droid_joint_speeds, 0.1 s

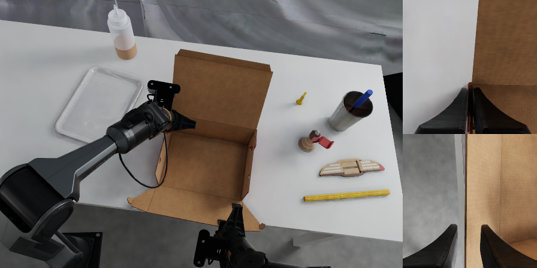R joints 77 83 -29 -50 33 36, 108 -56 73, 45 25 -86, 89 -4 45, 21. L joints -33 100 -66 17 39 -41, 369 123 106, 47 -3 -88, -4 -100 1, 5. Camera -2 14 851, 42 2 -91, 14 -99 5

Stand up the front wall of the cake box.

[-0.02, 0.06, 0.00, -0.09, -0.05, 0.09, 0.78, 0.00, 0.00, 0.00, 0.00, 0.00, 0.00, 1.00]
